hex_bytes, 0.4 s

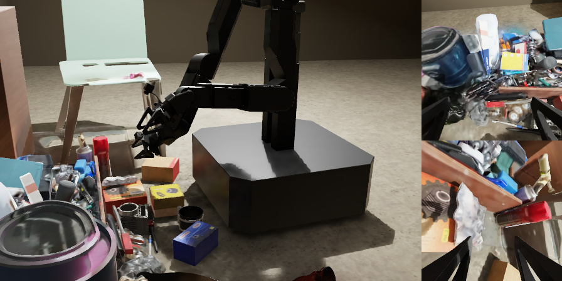R -309 703 1792, -82 54 17, -28 -64 71, 52. L -209 463 1378, -77 53 -35, -32 16 93, 99. Base. Camera 926, 0 34 94, 100 0 0

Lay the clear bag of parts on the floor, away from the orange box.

7DA7B78607F58058007D17D780A7FD7FA7EC7FF01F800800800
